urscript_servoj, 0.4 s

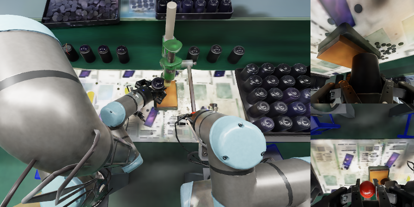R joints 98 -141 143 -117 -93 8, 244 -128 216, 42 0 -91, 1 100 0, 32. L joints 34 -64 150 -231 -75 -10, 435 -10 87, 66 -51 -55, 61 79 0, 64. Camera 76 1 750, 38 1 -93, 1 -100 -1
servoj([1.7091, -2.4651, 2.4960, -2.0345, -1.6315, 0.1322]) # right
rq_move(161) # right
servoj([0.5855, -1.1159, 2.6198, -4.0393, -1.3057, -0.1807]) # left
rq_move(68) # left

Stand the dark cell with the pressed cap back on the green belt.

servoj([1.7106, -2.4718, 2.4642, -1.9943, -1.6299, 0.1258]) # right
rq_move(99) # right
servoj([0.6862, -1.1720, 2.6340, -4.0139, -1.3896, -0.1245]) # left
rq_move(184) # left
